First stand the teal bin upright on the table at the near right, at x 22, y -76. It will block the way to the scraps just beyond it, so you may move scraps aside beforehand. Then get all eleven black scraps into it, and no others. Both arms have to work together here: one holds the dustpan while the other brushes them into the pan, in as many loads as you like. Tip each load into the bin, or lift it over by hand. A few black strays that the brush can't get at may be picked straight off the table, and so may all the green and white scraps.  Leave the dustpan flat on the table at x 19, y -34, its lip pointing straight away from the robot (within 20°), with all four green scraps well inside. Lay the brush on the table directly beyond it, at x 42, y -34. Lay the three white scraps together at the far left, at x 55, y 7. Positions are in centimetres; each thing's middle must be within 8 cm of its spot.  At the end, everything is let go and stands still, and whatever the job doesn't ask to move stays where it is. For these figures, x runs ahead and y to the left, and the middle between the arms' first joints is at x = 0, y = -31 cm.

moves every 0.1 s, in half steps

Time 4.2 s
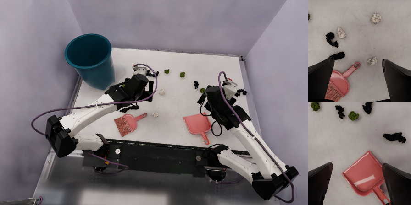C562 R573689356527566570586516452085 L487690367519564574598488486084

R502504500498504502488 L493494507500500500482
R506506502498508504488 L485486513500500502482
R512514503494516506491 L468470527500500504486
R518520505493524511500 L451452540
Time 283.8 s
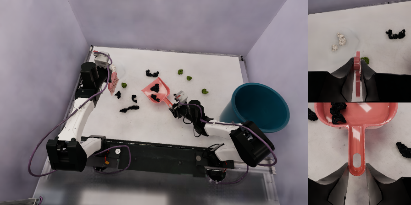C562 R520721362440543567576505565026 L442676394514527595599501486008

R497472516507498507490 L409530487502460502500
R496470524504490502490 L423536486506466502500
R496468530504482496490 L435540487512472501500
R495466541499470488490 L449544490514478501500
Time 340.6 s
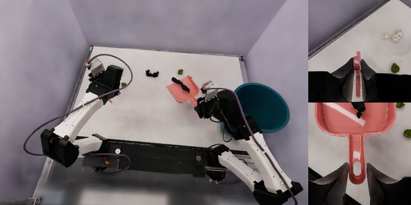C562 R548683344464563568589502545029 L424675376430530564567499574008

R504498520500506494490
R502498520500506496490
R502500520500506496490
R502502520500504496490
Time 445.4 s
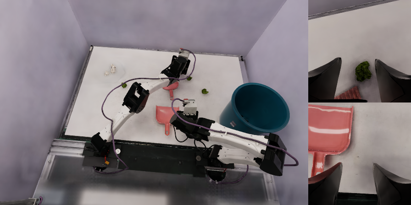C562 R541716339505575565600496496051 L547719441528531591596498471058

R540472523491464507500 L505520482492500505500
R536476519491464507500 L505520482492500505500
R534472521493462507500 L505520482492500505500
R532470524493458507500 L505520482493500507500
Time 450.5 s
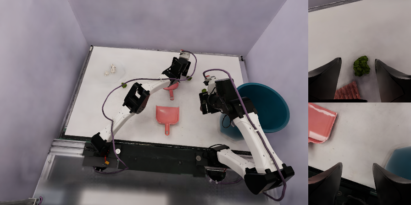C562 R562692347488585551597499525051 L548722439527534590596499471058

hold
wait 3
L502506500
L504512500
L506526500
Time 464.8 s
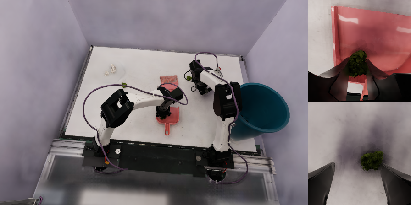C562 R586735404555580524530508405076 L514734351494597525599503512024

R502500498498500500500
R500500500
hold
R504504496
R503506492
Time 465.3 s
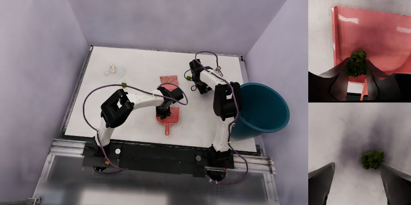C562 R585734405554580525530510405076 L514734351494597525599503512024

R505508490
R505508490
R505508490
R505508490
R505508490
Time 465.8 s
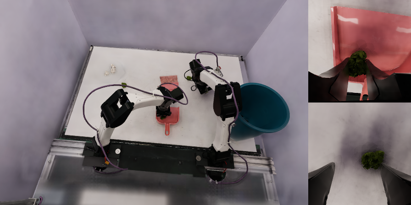C562 R585734405554580525530510405076 L514734351494597525599503512024

R505508490
R505508490
R505508490
R505508490
R505506490
R505506490
R503504492
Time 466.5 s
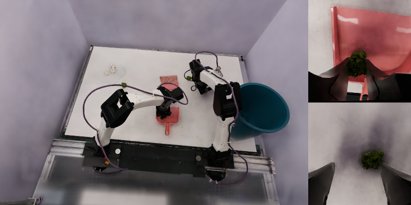C562 R585735405554580525530509405076 L514734351494597525599503512024

R503504492
R503504492
R504502494
R504502494
R504502494
R504502494
R504502494
R504502494
R504502496
R504502496
R504502496
R504502496
R504502496
R504502496
R509506487496500496500
R513508481494500494500
R516510477491500493500
R514510477491500493500
R516510477491500491500
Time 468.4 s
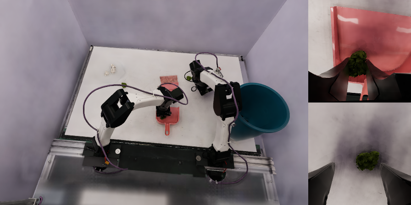C562 R586736403555581522530506405076 L514734351494597525599503512024

R516508477493502491500
R518510472491502489500 L500502500
R520512472491502489500
R518508476491502489500
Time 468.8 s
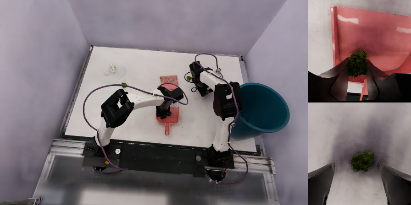C562 R587737401556580520530503405076 L514734351494597525599503512024

R515506481493502491500
R513506485495500492500
R511504487498500494500
R511504489498500494500
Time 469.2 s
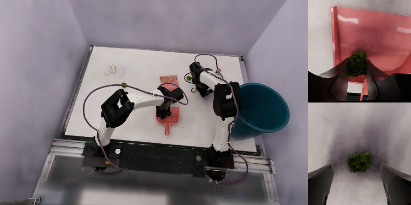C562 R588738399558580519530501405076 L514734351494597525599503512024

R511502489498500494500
R509498493
R509498493
R509498493
R509498493
R509498493
R509498493
R507498493
R507498493
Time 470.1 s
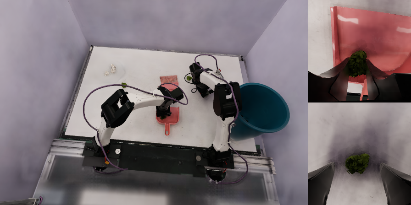C562 R588738399559579518530500405076 L514734351494597525599503512024

R506498494
R504498496
R504498496
R502496498
R502496498
R502496498
R502496498
R502496498
R502496498
R502496498
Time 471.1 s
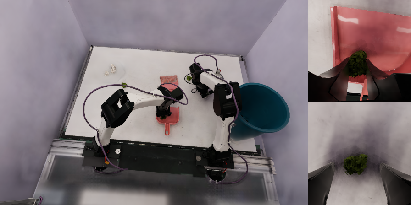C562 R589739398559579518530499404076 L514734351494597525599503512024

R502496500
R500494500
R500494502
R500494502
R500494502502500500494
R500494502502500500494
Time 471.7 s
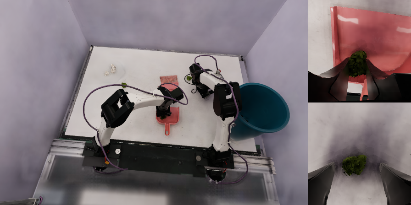C562 R589739398560578517530499404073 L514734351494597525599503512024

R500494502502500500488
R498494502502500500488
R498494502502500500488
R498494502502500500488
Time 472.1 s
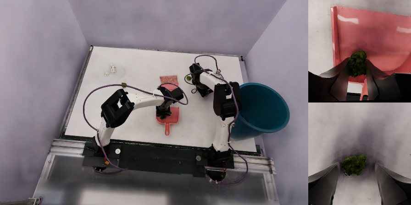C562 R589739398560578517530499404058 L514734351494597525599503512024

R498494502502500500488
R498496502502500500488
R498496502502500502488
R498496502502500502488
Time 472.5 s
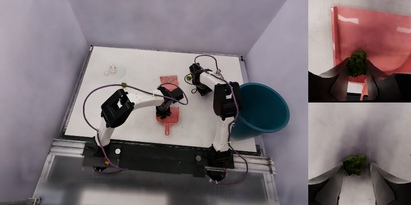C562 R589738398560578517530499404041 L514734351494597525599503512024

R498496502502500502488
R498496502502500502490
R498496502502500502493
R498496502
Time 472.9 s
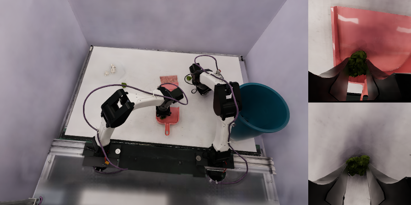C562 R589739398560578517530498404029 L514734351494597525599503512024

R498494502
R498494504
R496494504
R496494504
R498494504
R498494504
R496494504
R498494502502500502495
R498494502502500502495
R496494504502500502495
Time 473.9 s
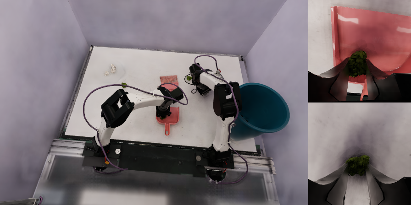C562 R590739398560578517530498404028 L514734351494597525599504512024

R498494504502500502508
R498494504
R496494504
R498494504
R498494504
R498494504
R496494504
R498494504
R498494504
R496494504
R496494504
R498494504
R498494504
R496494504
R498494504
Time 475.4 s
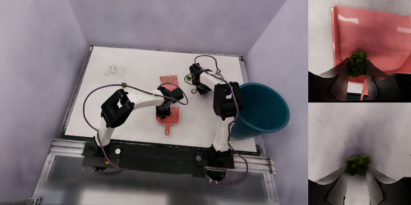C562 R590739398560578517530498404028 L514734351494597525599504512024

R498486502 L500498500498500500516
R498478502 L500498500498500500516
R496456502 L500496500500500500512
R494434500500498502500 L502494500
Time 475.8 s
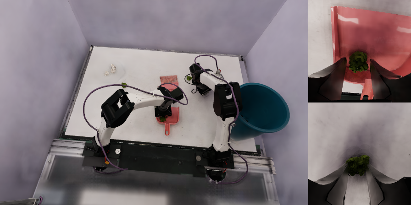C562 R590738397560578517530498404028 L514734351493597525599504512039

R484414497498490502500 L502486502
R469400494498482504500 L504478502
R453412484493468507500 L508454505
R436432473487458509500 L517432509
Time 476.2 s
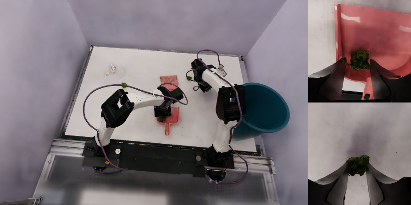C562 R588726396559578521536498407028 L513733350492597524599505512039

R421460468481448512500 L523416512502500496535
R415484461477444512500 L521416510502500496535
R418502454475442510500 L495436514500498500526
R418508456475442512500 L474456522498494502500
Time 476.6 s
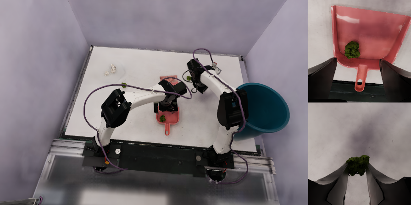C562 R577722391551582526557491419028 L516723352494597525599503512074

R423506466479446512500 L449474538498490502500
R426502474483450513500 L434476555500486500500
R434500479487456513500 L429476564504486498500
R438502479487458511500 L425474564506486496500
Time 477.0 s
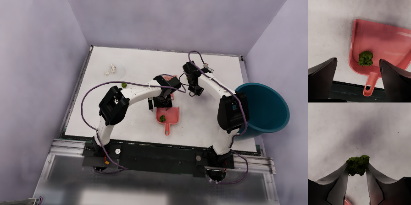C562 R568723386542586529574486434027 L507724358488597521598508519074

R440502479489460511500 L431466564507488491500
R438502479489460511500 L433462570509488491500
R446502482491468511500 L453464560511490489500
R447500484491468513500 L453470560511490489500
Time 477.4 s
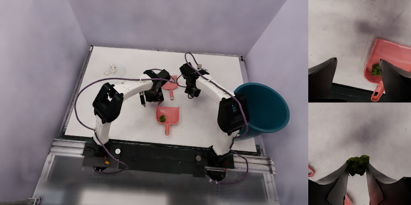C562 R561723383535589530584484448027 L495724366485597520596509527074

R446500482491468513500 L451472560511492491500
R442500479489464513500 L439470569511490491500
R448500482491470511500 L451468564513490491500
R446498480491470511500 L447468564513490491500
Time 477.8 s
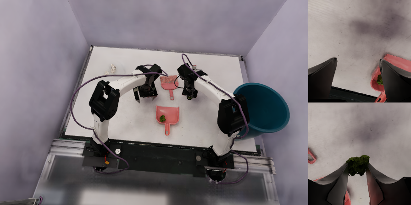C562 R555724380529591530590485460027 L486724374484597519594509533074

R446500478489468511500 L447468562513492491500
R442500475489464511500 L438468571513490493500
R448498478489470511500 L447468562513490493500
R448498476489468511500 L445468565513490493500
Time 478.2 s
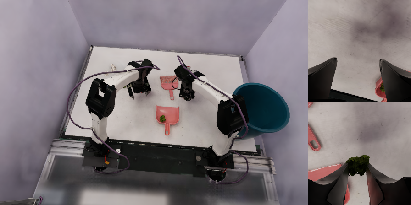C562 R549724377523593530595485473027 L477724380482597518592509539074

R448498476489468511500 L449468568515490493500
R444496472487464511500 L440468579515488493500
R448496476489470511500 L452468574515490493500
R448494474489468511500 L450472578515490493500
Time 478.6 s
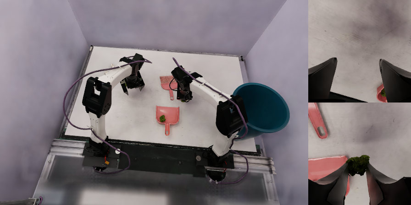C562 R544725373518594528598486486027 L467722387482596520589508545074

R446494476489468513500 L450480574512492495500
R442492475487464513500 L438486581510490495500
R446492478489470513500 L447488570510490497500
R442490477489466513500 L443496567510490497500
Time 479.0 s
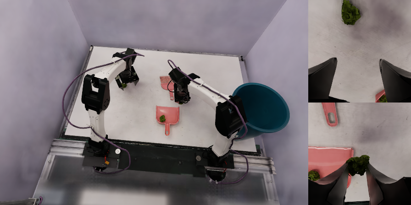C562 R540725370513596525599487499027 L460722395481596520586506550074

R436490477487462513500 L447502564508492497500
R434488479487462513500 L447504568510492497500
R424494476485460513500 L449522570510494497500
R419508470483458513500 L451538564512496497500
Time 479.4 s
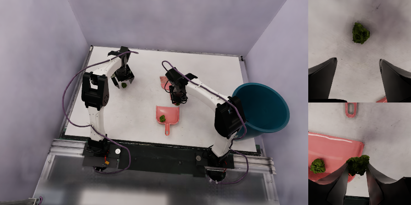C562 R532723366505597522598491516027 L451726401479596518584508554074

R421536466483462511500 L468546555512500497500
R423556464483468509500 L482552548514500497500
R435570471487478509500 L491548535512502497500
R446578478491486507500 L494542529510500495500
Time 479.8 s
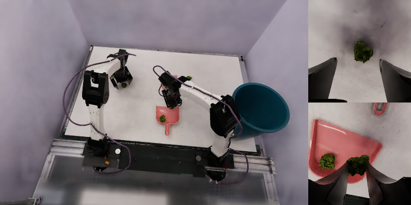C562 R524729361501598518595494530027 L448734404479596519584507554074

R461566485493492507500 L496522528510500495500
R465556485494496506500 L496512528510500495500
R465544485497496508500 L494506525510500497500
R462536475495498508500 L494504523510500497500
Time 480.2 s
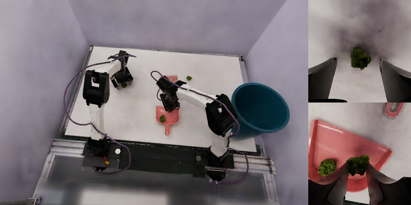C562 R522735359500599517594494532027 L449737405480596520584506554074

R461530469494498506500 L491502519508498497500
R462522471494500506500 L491500519508498497500
R466518473494502506500 L491498519508498497500
R470516474494504506500 L491498519508498497500
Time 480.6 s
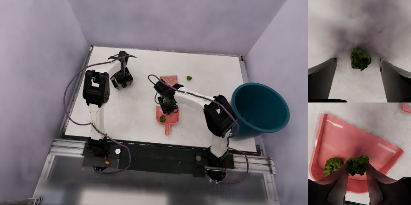C562 R519737355500599517594494534027 L449737405480596520584506554074

R474514474494504506500 L491498519508498497500
R474512476494504506500 L491498519508498497500
R474510478496504506500 L491498519508498497500
R474506480496504506500 L493498517506498498500
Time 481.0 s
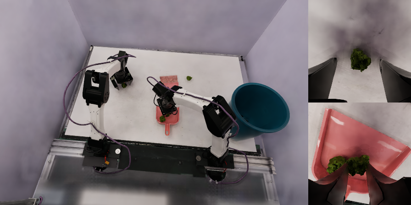C562 R518738353500599516594494534027 L449737406481596521584505554074

R477506484496504506500 L493498515
R481504487498502506500 L497498510
R483504489498502506500 L500498504
R483502491498502506500
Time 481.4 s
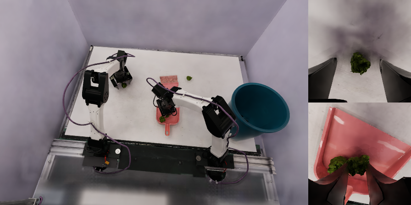C562 R517739352500599516594495534027 L448737408481596523584503555074

R483500491498502506500
R481498493498502506500
R481498493498502506500
R481498493498502506500
R481498493498502506500
R481498493498502506500
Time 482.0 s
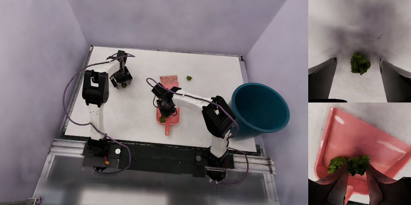C562 R517739352500599516594495534027 L448737408481596523584503555074

R484498495498502506500
R486498497
R490498499
R492498501
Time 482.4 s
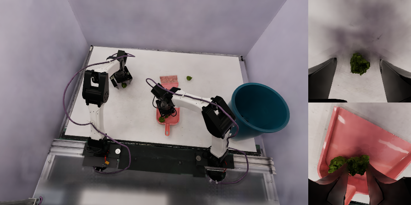C562 R516739351499599516594496533027 L448737408481596523584503555074

R492498499
R492498499
R492498499
R494500498
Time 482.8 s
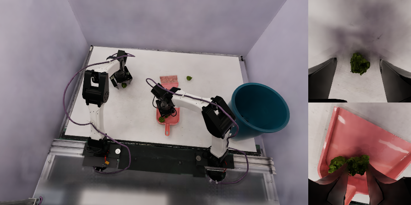C562 R516739351499599516594496533027 L448737408481596523584503555074

R494500498
R494498500
R496498500
R496500500
hold
R496498500
R496498500
R496498500
hold
R496498500
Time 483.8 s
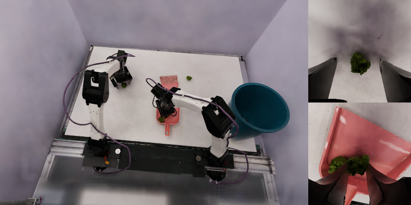C562 R515739351498599516594496533027 L448737408481596522584503555074

hold
hold
hold
hold
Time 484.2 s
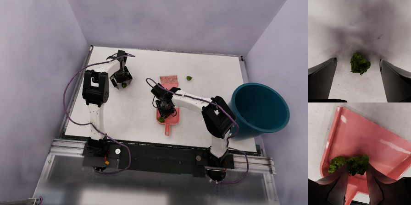C562 R515739351498599515594497533027 L448737408481596522584503555074

L502498498
L504498498
L507498493
L511498489
L509498489
L511498489
L513498487
L509498487
L507500487
